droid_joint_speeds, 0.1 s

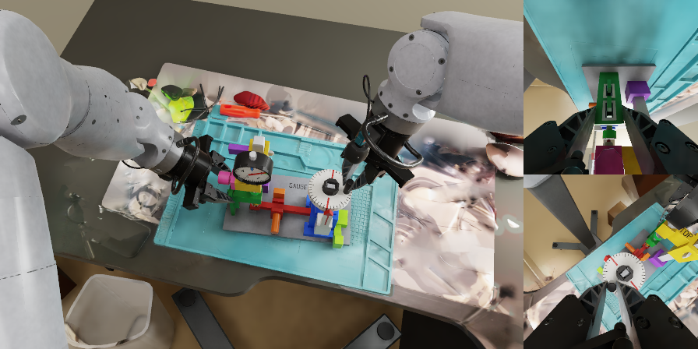R joints 30 -77 -58 -77 59 -22 61, 415 -56 180, -24 24 -94, 69 72 1, 12. L joints -26 -71 92 -88 85 36 36, 416 145 90, 2 -64 -77, 100 3 0, 36. Camera 83 40 790, 47 7 -88, 16 -99 0

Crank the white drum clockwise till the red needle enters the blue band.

[0.04, 0.01, 0.00, -0.09, -0.01, 0.04, -0.05, 1.00, 0.00, 0.00, 0.00, 0.00, 0.00, 0.00, 0.00, 1.00]
